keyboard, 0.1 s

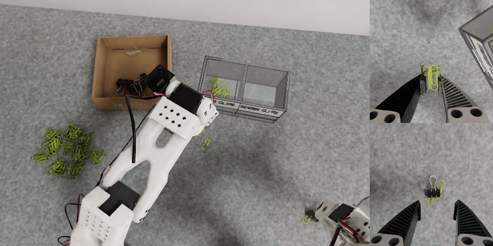R 215 424 -21, 17 97 18, 76 -2 -65, 36. L 11 425 139, 7 99 9, 70 -11 71, 14. Camera 497, -3 95 31, 100 3 0

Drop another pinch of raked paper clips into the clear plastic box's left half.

L> d1 r7 w4 i4 e6 l1 x5
